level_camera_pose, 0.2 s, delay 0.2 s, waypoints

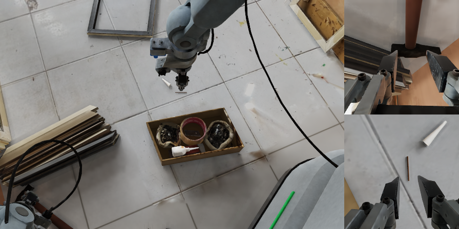R 31 813 438, 0 100 -1, 0 1 100, 25. L -420 805 56, -37 90 25, -56 0 -83, 36. Camera 864, 0 93 38, 100 0 0
R508703359500600499500501600025 L395701264463590525444500417036

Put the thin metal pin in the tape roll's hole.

R508705360500600499501501600013
